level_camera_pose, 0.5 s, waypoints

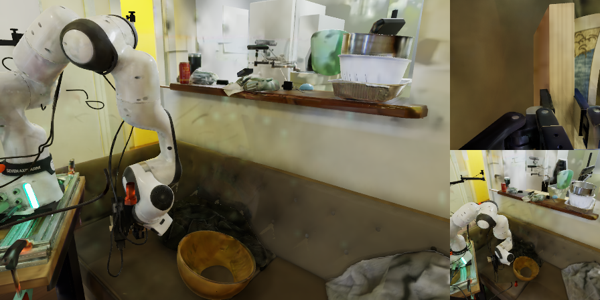R -340 590 924, -48 64 60, -23 -75 62, 19. Camera 780, 0 31 95, 100 0 0
R415648481452564560477425562019

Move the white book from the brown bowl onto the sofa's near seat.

R403673489451561562482423561000
